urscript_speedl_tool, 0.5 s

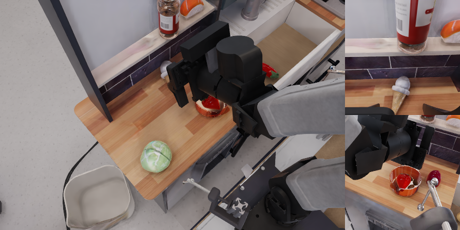R 30 523 357, -58 42 69, 77 0 64, 74. Camera 679, 1 89 45, 100 -1 0

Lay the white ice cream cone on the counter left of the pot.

speedl(in_tool([0.017, 0.003, 0.080, -0.01, 0.10, -0.02]), a=5)
rq_move(0)
